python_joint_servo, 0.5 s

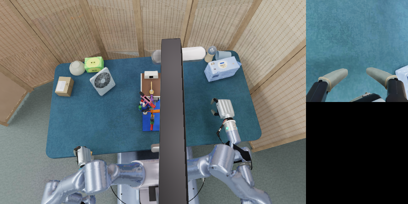R joints -37 -102 73 -113 16 -10 217, 332 -347 185, 36 33 -87, 93 -5 36, 29, tips 3 73 131, 5 125 138, -7 87 84, -25 86 81, -44 91 80. L joints 11 -90 15 -82 82 96 83, 136 468 40, 14 71 -69, 98 -21 -2, 60, tips -1 54 138, 0 135 146, 11 83 87, 29 84 82, 48 90 80. Camera -38 22 1253, 37 -2 -93, -8 -100 -1
right.servo_j([-0.642, -1.772, 1.273, -1.964, 0.278, -0.170, 3.790])
right.gripper.move(0.029)
right.move_thumb(0.003, 0.073, 0.131)
right.move_index(0.005, 0.125, 0.138)
right.move_middle(-0.007, 0.087, 0.084)
right.move_ring(-0.025, 0.086, 0.081)
right.move_little(-0.044, 0.091, 0.080)
left.servo_j([0.194, -1.576, 0.254, -1.424, 1.432, 1.681, 1.454])
left.gripper.move(0.060)
left.move_thumb(-0.001, 0.054, 0.138)
left.move_index(0.000, 0.135, 0.146)
left.move_middle(0.011, 0.083, 0.087)
left.move_ring(0.029, 0.084, 0.082)
left.move_little(0.048, 0.090, 0.080)

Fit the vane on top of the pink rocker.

right.move_thumb(0.003, 0.074, 0.131)
left.servo_j([0.145, -1.640, 0.210, -1.362, 1.377, 1.628, 1.454])
left.gripper.move(0.068)
left.move_thumb(-0.001, 0.055, 0.138)
